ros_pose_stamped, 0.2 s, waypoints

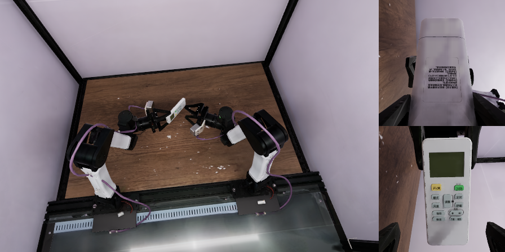R 340 -50 155, 47 88 -1, 2 0 100, 81. L 324 38 161, 19 -98 0, 2 0 100, 53. Camera -145 -25 921, 48 -3 -88, -11 -99 -2
right_pose: {position: {x: 0.3396, y: -0.0497, z: 0.1551}, orientation: {x: 0.180, y: 0.688, z: 0.683, w: 0.166}}
right_gripper: {position: 0.0809}
left_pose: {position: {x: 0.3239, y: 0.0378, z: 0.1607}, orientation: {x: 0.704, y: 0.073, z: 0.061, w: 0.703}}
left_gripper: {position: 0.0532}

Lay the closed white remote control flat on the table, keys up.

right_pose: {position: {x: 0.3486, y: -0.0300, z: 0.1616}, orientation: {x: 0.172, y: 0.686, z: 0.689, w: 0.162}}
right_gripper: {position: 0.0718}
left_pose: {position: {x: 0.3249, y: 0.0387, z: 0.1587}, orientation: {x: 0.705, y: 0.080, z: 0.062, w: 0.702}}
left_gripper: {position: 0.0118}
